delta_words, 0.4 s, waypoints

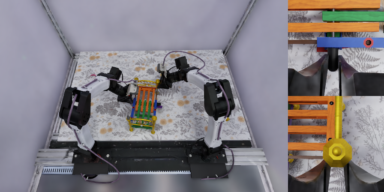R 74 852 578, -86 49 8, 11 2 99, 19. L -97 883 490, 70 71 -9, -13 1 -99, 15. Camera 949, -2 86 51, 100 2 0

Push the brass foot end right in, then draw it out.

R right 2 up 1 away 17 tipaway 1 open 1 L right 2 tipnear 1 close 15
